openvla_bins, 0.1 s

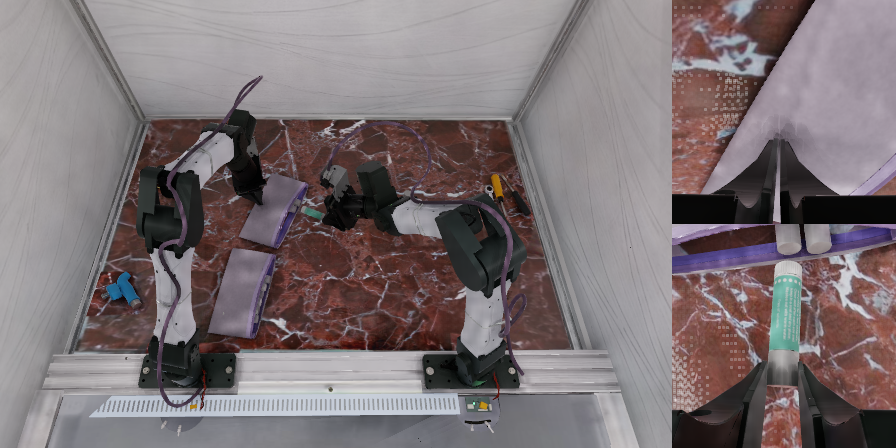R -21 -19 1042, -79 -3 61, 44 -73 53, 18. L -203 -67 1085, 14 34 93, 97 -24 -6, 0. Camera 941, 1 -50 -86

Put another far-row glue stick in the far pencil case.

127 130 129 129 127 126 10 128 128 128 128 128 128 0
